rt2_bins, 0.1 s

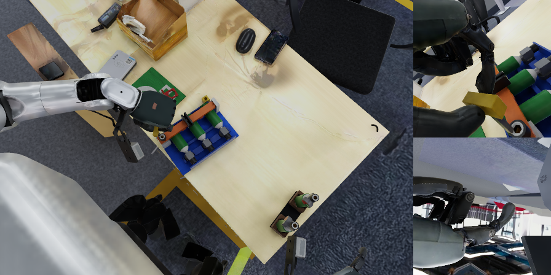R 323 -330 174, 55 -15 -82, 81 -14 57, 97, tips 24 51 126, -1 198 134, -23 94 76, -48 99 82, -69 120 74. L 285 238 135, -1 3 -100, -54 84 3, 9, tips 20 -67 81, 8 -126 132, -18 -102 65, -33 -120 76, -54 -128 64. Camera 180 -41 901, 23 20 -95, 66 -75 0

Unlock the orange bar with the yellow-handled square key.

0 128 128 128 128 128 128 0 128 128 128 128 128 128 128 128 128 128 128 128 128 128 128 128 128 127 128 128 128 255 128 128 128 128 128 128 128 128 128 128 128 128 128 128 128
